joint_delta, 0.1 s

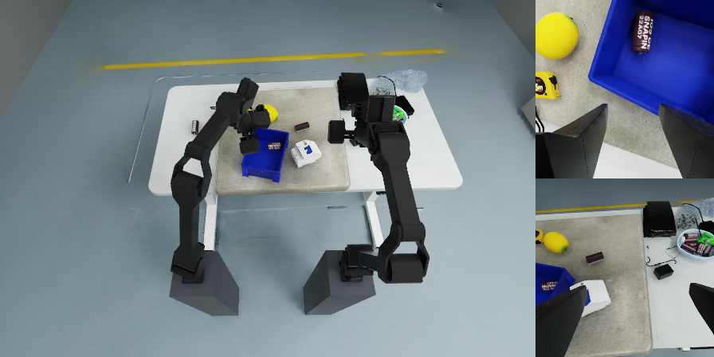R joints 0 70 76 -46 0 0, 354 -250 278, 77 0 -64, 0 -100 -1, 86. L joints -22 118 111 -61 0 60, 449 72 142, 35 -14 -93, -93 -16 -32, 43. Camera -192 8 920, 50 0 -86, -1 -100 -1

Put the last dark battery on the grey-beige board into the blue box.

L542423470452500501501
